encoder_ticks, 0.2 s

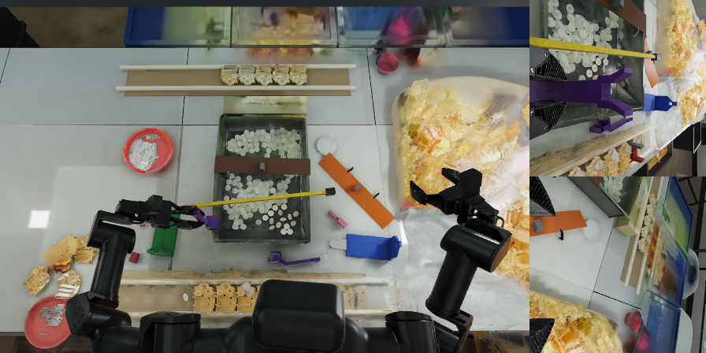R joints -3 -25 -31 -118 12 58 68, 481 -442 297, 76 30 -57, 37 -93 0, 105. L joints -9 50 -16 -74 20 -17 -83, 373 271 171, 0 -86 -50, -100 1 -1, 20. Camera 74 59 1389, 35 0 -94, 0 -100 0
2019,1764,1695,706,2182,2709,2816,105,1943,2618,1869,1203,2281,1854,1104,20

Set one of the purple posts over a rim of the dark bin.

2019,1764,1695,706,2182,2709,2816,105,1936,2610,1863,1220,2274,1843,1099,0
